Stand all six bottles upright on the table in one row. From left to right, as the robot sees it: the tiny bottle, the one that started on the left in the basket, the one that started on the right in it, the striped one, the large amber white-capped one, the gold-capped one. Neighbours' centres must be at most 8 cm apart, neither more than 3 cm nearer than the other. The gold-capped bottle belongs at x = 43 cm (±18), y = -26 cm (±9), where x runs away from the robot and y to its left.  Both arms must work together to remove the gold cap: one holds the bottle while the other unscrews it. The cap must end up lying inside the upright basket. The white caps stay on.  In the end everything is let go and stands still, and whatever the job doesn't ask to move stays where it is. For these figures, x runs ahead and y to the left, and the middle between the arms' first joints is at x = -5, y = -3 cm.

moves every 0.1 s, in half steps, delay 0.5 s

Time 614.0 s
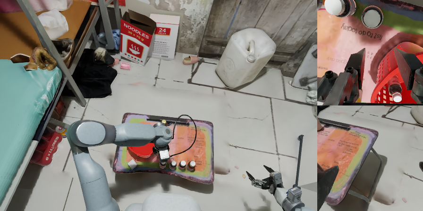C561 R627756303475557578595501530102e611725162 L507789329502600501402502480038e435660311

L464500544515504504500
L469500537512502502500
L474500532510502502500
L476500526509502503500
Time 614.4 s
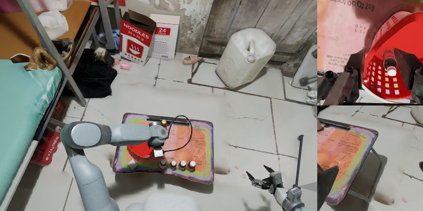C561 R627756303475557578595501530102e611725162 L499788341499599515401501484038e431658309

L483498523508502501500
L488498514
L488500512504500501500e505490495
L488500514e508490497
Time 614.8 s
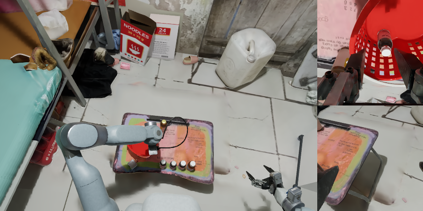C561 R627756303475557578595501530102e611725162 L493788350498597526401501488038e429657307

L488500514505500503500
L488500514506500501500
L490498514
L489500508502500502500
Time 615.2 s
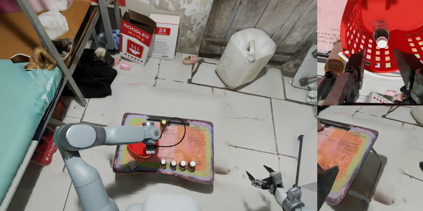C561 R627756303475557578595501530102e611725162 L490788354498595530401501490038e428657307

L495498507
L497498505
L497498505
L497498505
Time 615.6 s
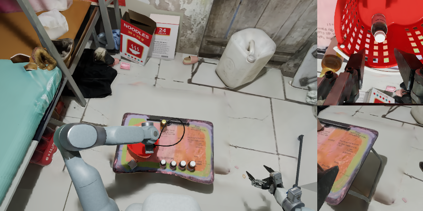C561 R627756303475557578595501530102e611725162 L488788357497594533400501490038e429656306

L497500505
L498500502
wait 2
L499522508
L498544516
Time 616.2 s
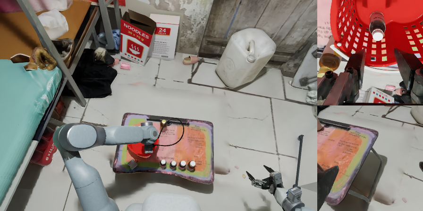C561 R627756303475557578595501530102e611725162 L487788357497594534400500490038e429656306

L495564519
L495570521
L495564519
L496556515
L498540512
L499530508
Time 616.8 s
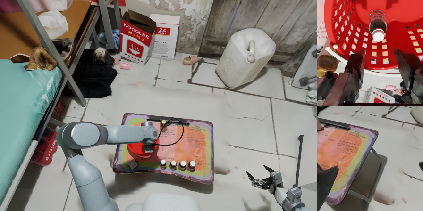C561 R627756303475557578595501530102e611725162 L487793360497594535400500490038e430659309

L501516504500500500471
L500508500500500500471
L502502500500502500480
L502502500500502500487
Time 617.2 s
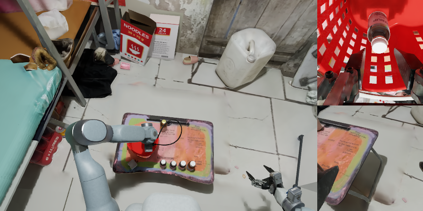C561 R627756303475557578595501530102e611725162 L486804364497594534400500490038e433666314

L502502498500500498487
L500502498500500498487
L500486498
L500470498
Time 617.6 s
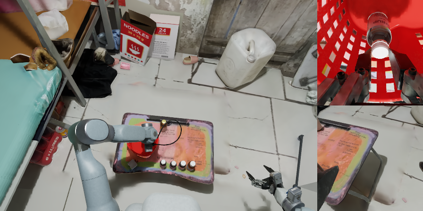C561 R627756303475557578595501530102e611725162 L486807365497594535400500490022e434668315

L500442502
L503424504
L505406503
L505396503
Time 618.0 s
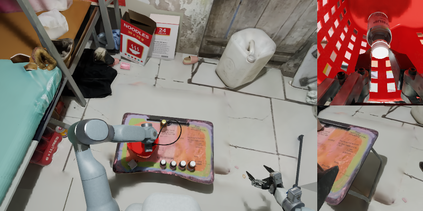C561 R627756303475557578595501530102e611725162 L487807365497594535400500491022e434668315

L505396505
L505402505e491444455
L505416503e498452458
L501426506
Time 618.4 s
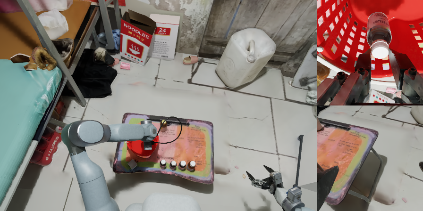C561 R627756303475557578595501530102e611725162 L486796364497594534400500490022e431661311

L501458504
L503482506
L500496502
L500496502
